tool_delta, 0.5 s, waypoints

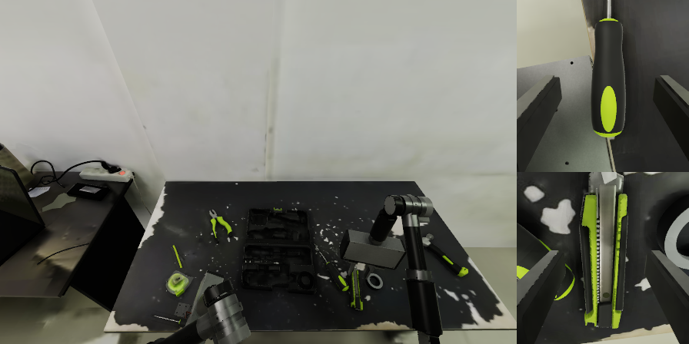R 326 724 297, -3 99 -16, 98 0 -21, 42. L -167 698 159, -34 94 6, 18 0 98, 47. Base. Camera 774, 1 69 73, 100 -1 0

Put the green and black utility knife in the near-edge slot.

R505501525500500500499 L500500500500500500501 B500500500
